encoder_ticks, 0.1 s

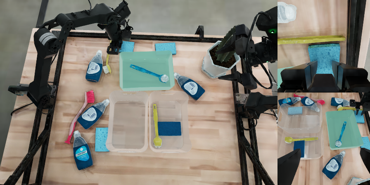R joints -25 67 97 -81 -17 -19, 59 -220 364, 0 68 -73, 100 0 0, 79. L joints 48 128 96 -53 8 54, 309 138 21, -3 -19 -98, 99 -13 -1, 29. Camera -221 19 939, 30 1 -95, 5 -100 0
1767,2805,3150,1124,1860,1834,79,2592,3509,3137,1441,2137,2666,29

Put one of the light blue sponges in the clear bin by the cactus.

1767,2806,3150,1124,1860,1834,79,2585,3476,3078,1462,2140,2702,29
